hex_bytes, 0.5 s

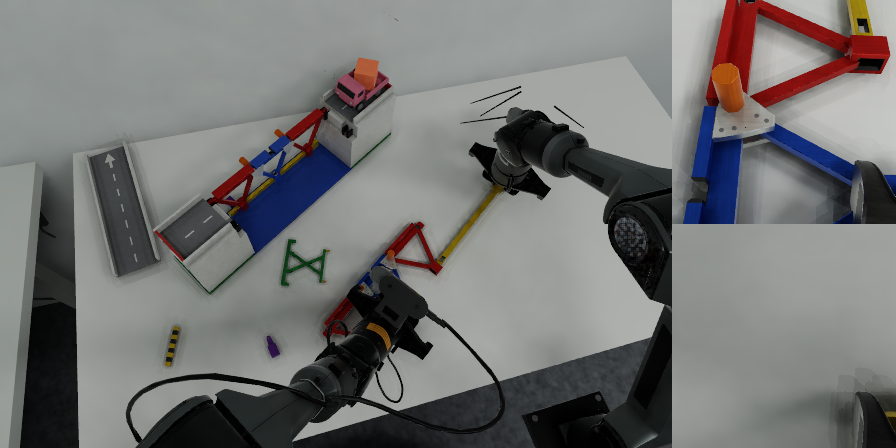R 308 723 428, 21 95 24, 77 0 -64, 17. L 115 719 201, 51 62 60, 76 0 -65, 20. Camera 740, 0 90 43, 100 0 0

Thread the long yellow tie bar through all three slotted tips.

8117F68108067F2800F7D800800800800800800EB5
